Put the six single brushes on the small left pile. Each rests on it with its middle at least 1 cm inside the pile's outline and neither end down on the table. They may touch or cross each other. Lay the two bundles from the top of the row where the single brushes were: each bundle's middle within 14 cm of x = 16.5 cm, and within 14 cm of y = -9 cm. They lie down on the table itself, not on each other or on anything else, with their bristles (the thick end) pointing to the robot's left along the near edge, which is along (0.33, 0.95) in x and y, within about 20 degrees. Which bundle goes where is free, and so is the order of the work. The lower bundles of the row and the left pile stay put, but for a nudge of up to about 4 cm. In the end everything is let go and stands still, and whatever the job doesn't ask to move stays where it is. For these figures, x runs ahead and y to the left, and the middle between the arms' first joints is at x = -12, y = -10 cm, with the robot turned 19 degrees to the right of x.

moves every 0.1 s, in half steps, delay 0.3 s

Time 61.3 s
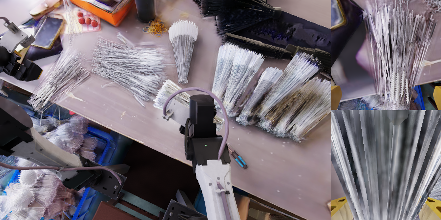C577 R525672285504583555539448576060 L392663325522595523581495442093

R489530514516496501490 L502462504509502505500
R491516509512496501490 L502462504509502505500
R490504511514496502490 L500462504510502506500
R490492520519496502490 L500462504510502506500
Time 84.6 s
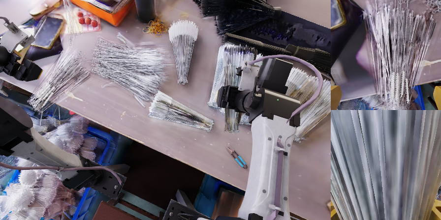C577 R549659294493593535599509495060 L392663325522595523581495442093

R386444493515458513490 L501464502509502505500
R387444492515460513490 L502464504509502505500
R387446492516460515490 L502464504509502505500
R388448489514460515490 L502462504509502505500
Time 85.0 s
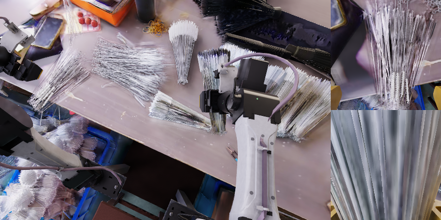C577 R537660292485594531599512511060 L392663325522595523581495442093

R389450487512460516490 L502464504509502505500
R387452487510458517490 L500464504510502506500
R387454490510458517490 L500462504510502506500
R389456491509460518490 L501464502509502505500
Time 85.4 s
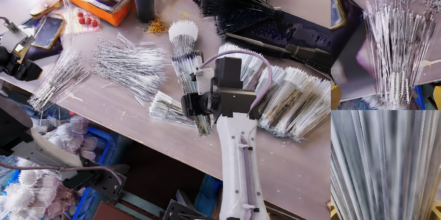C577 R521660290477594525594515530060 L392663325522595523581495442093

R387458496509460518490 L502464504509502505500
R387458501509460518490 L502464504509502505500
R387452505510462520490 L501464502509502505500
R385448504510460520490 L502464504509502505500
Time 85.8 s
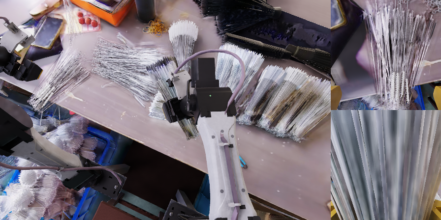C577 R509662287472595516588519544060 L392663325522595523581495442093

R384448503510460520490 L502464504509502505500
R384450503508462521490 L502464504509502505500
R382450499508462521490 L501462502509502505500
R384450498506462522490 L501464502509502505500
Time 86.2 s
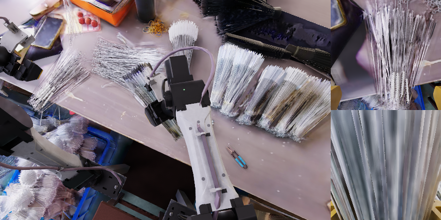C577 R493664285468595505577523560060 L392663325522595523581495442093

R383450496506462522490 L498464505510502506500
R383458496504458522490 L500464504510502506500
R385466495502456523490 L500464504510502506500
R401466497502462523490 L500464504509502505500
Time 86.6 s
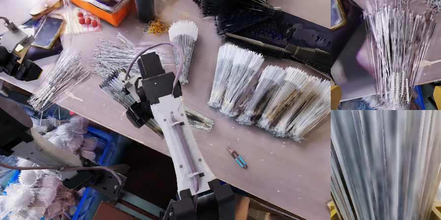C577 R479666284468594495565526572060 L392663325522595523581495442093

R420486499505472524490 L502464504509502505500
R434502501509482522490 L500466504510502506500
R443510501508486521490 L500466504509502505500
R458530491501490520490 L501466502509502505500
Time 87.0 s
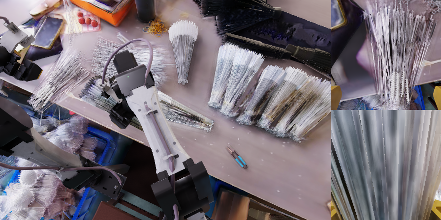C577 R470670283468594486553530580059 L392662325522595523581495442093

R470546488497492517490 L502466504509502505500
R475546490497494517490 L502466504509502505500
R476522492499494516490 L501466502509502505500
R478508495500494518490 L500466504509502505500
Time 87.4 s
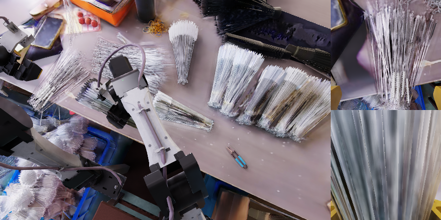C577 R467680285467594488550528582059 L392662325522595523581495442093

R479500501502494519490 L502466504509502505500
R477500502502494519490 L500466504509502505500
R475490499502496519490 L500466504509502505500
R478488500502496517490 L500466504509502505500
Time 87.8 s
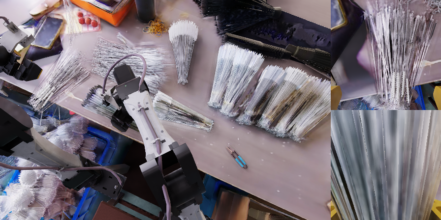C577 R467689284467594487549528583059 L392662325522595523581495442093

R481492498499498516490 L500466504509502505500
R486494498500498513490 L500468504509502505500
R488498499499498512490 L500468504509502505500
R490500498498498510490 L500468504509502505500
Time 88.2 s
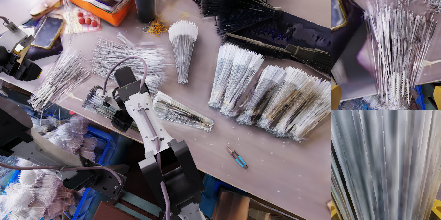C577 R466692284465593488547529584059 L392662325522595523581496441093

R490500498498498510490 L502468504509502505500
R491502495497498508490 L502468504509502505500
R495502494496500506490 L499470503509502505500
R495500494495500504490 L499474503506502504500
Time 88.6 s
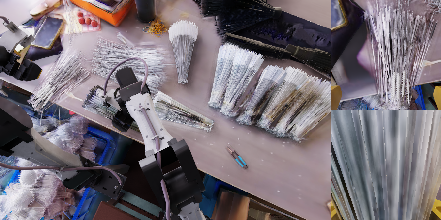C577 R465693285463592488546529584059 L392662325522595524581496441093

R495498494495500504490 L501476502506502504500
R495498494 L499478503506502504500
R495498494495500504490 L501480502506502504500
R495498494495500504490 L501480502506502504500
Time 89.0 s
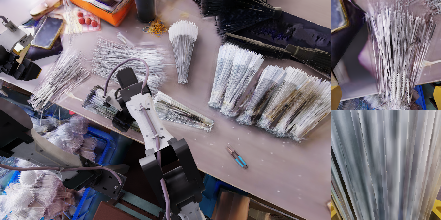C577 R465694285462592488545530584059 L392661325522594525581497441093

R495498494495500504490 L502480499505502502500
R496498495 L502480499
R495498494495500504490 L502480499
R496498495 L500480500504502505500
R496498495 L500480500504502505500
R496498495 L500480500
R496498495 L500480500
R496498495 L500480500504502505500
R494498496 L498482501
R495496498 L499488503
R495496498 L498494501
R495498498
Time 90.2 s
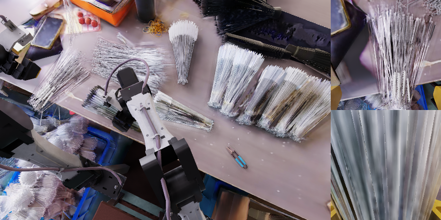C577 R465694285461591487545531584059 L392659325521594526580499441093

R493496499
R495496498
R493496499
R495496498
R493496499
R495496498
R493496499
R493496499
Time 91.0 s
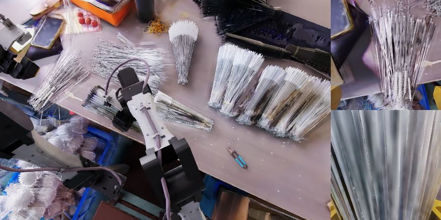C577 R465694285461591487545531584059 L392658326520594527580500440093

R497498499501498502514
R500500500501498502506
R500500500501498502516
R505504502502500499509
R505504502501500497506
R508506503
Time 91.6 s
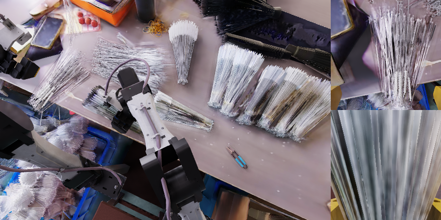C577 R465693284459590485544534583073 L391658325520594527580500440093

R509506505
R509506505
R509506505502500495518
R509506505502500495518
R510510506504500494509
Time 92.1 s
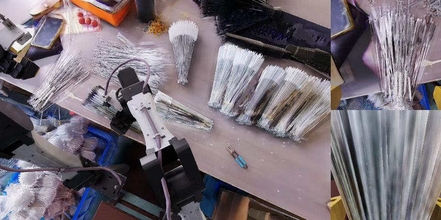C577 R464693284458590485544534583075 L391658325520594527580500440093

R511512510505500491500
R512514507505500491500
R513514509505500491500
R515488517505500491500
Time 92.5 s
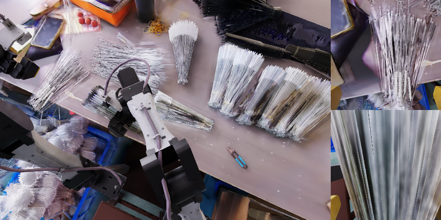C577 R464692283457589484543536583092 L391658325520594527580500440093

R518464524505500491500
R520420541508500494500
R515380559513500498500
R510350566521500503500
R511346559526498503500
R520352537533498495500
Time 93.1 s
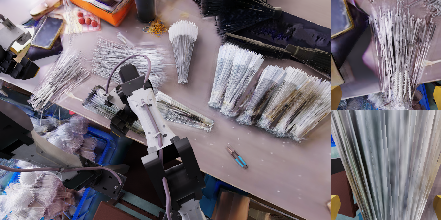C577 R468685285463590480546537581093 L391658325520594527580500440093

R526352525541496489500
R528364513540498487500
R524354513547498491500
R516380510540498496500
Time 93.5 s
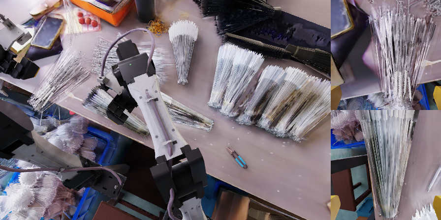C577 R471667290466593486547530583093 L391658325520594527580500440093

R508410507529498500500
R504438503521496501500
R499448503517496503500
R496450502517498503500
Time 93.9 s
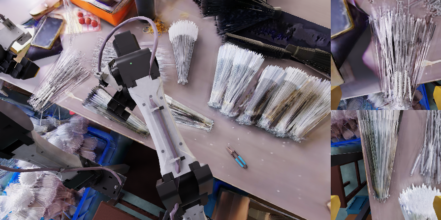C577 R474655292470595498548517586093 L391658325520594527580500440093

R496450502515498504500
R497450499515498504500
R496450500515498504500
R496450500515498504500
